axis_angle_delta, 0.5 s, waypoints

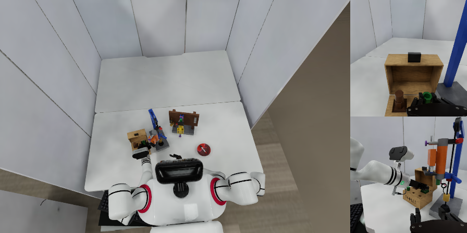R 263 42 121, 51 82 -26, 85 -53 0, 45. L 412 213 82, 88 14 -46, 17 -99 2, 20. Camera -112 20 1326, 49 -3 -87, -10 -100 -2

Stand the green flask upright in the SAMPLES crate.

right position: 0.0 0.0 0.0; rotation: 0.22 -0.65 0.73 0.1; gripper: 4.6
left position: -0.1 0.0 -1.3; rotation: 0.38 0.78 -0.50 0.3; gripper: 0.9
